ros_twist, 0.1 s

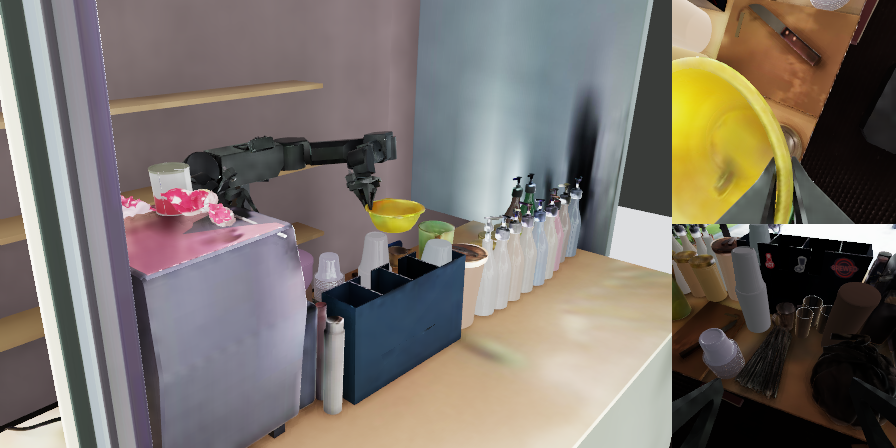R 510 -290 288, 84 31 -44, 34 -94 0, 99. L 524 192 211, 46 -20 -87, -86 -36 -37, 11. Base. Camera 1785 -1172 829, -68 65 -34, 69 72 0

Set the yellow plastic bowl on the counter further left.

right_twist: {linear: {x: 0.000, y: 0.000, z: 0.000}, angular: {x: 0.00, y: 0.00, z: 0.00}}
right_gripper: {position: 0.099}
left_twist: {linear: {x: -0.050, y: 0.242, z: 0.016}, angular: {x: -0.05, y: -0.05, z: -0.24}}
left_gripper: {position: 0.000}
cmd_vel: {linear: {x: 0.000, y: 0.000}, angular: {z: 0.00}}
